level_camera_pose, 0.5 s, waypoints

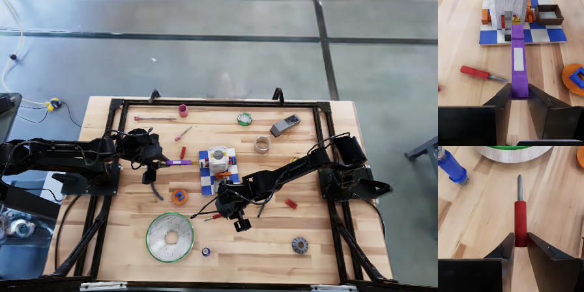R 28 968 182, -46 86 -23, -34 7 94, 12. L -195 952 369, 72 70 2, 4 -1 -100, 16. Camera 1024, 1 91 42, 100 -1 0
R507742295454586477466507594012 L451738342572570502504499400016

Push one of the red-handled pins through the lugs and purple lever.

R503742302444583498518515597000 L456747343571570507510500401000
